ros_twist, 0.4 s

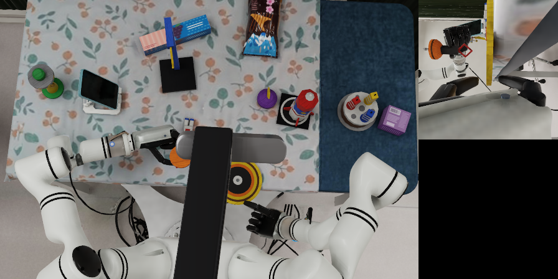R 181 -114 4, 51 86 0, 1 -1 -100, 26, tips -4 78 129, -2 127 135, -12 91 82, -30 90 78, -49 95 76. L 276 64 111, -70 -71 0, 71 -70 0, 19, tips 15 76 132, 18 119 138, 22 87 83, 39 88 76, 57 95 71. Camera 70 -19 1449, 20 1 -98, 5 -100 0

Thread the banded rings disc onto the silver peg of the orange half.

right_twist: {linear: {x: 0.016, y: 0.030, z: 0.001}, angular: {x: 0.00, y: 0.00, z: -0.01}}
right_gripper: {position: 0.024}
right_thumb: {thumb_x: 0.000, thumb_y: 0.000, thumb_z: 0.000}
right_index: {index_x: 0.000, index_y: 0.000, index_z: 0.000}
right_middle: {middle_x: 0.000, middle_y: 0.000, middle_z: 0.000}
right_ring: {ring_x: 0.000, ring_y: 0.000, ring_z: 0.000}
right_little: {little_x: 0.000, little_y: 0.000, little_z: 0.000}
left_twist: {linear: {x: 0.000, y: 0.000, z: 0.000}, angular: {x: 0.00, y: 0.00, z: 0.00}}
left_gripper: {position: 0.000}
left_thumb: {thumb_x: 0.000, thumb_y: 0.000, thumb_z: 0.000}
left_index: {index_x: 0.000, index_y: 0.000, index_z: 0.000}
left_middle: {middle_x: 0.000, middle_y: 0.000, middle_z: 0.000}
left_ring: {ring_x: 0.000, ring_y: 0.000, ring_z: 0.000}
left_little: {little_x: 0.000, little_y: 0.000, little_z: 0.000}
